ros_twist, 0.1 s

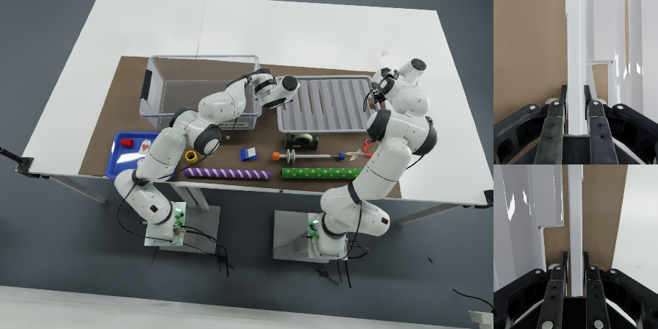R 696 -691 27, 18 1 -98, 8 -100 1, 20. L 640 -130 25, 40 3 -92, 9 -100 0, 21. Camera -240 -4 1171, 39 2 -92, 7 -100 1

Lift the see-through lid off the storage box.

right_twist: {linear: {x: 0.002, y: 0.005, z: -0.001}, angular: {x: 0.00, y: 0.00, z: 0.00}}
right_gripper: {position: 0.000}
left_twist: {linear: {x: -0.002, y: -0.001, z: 0.003}, angular: {x: 0.00, y: 0.00, z: 0.00}}
left_gripper: {position: 0.000}
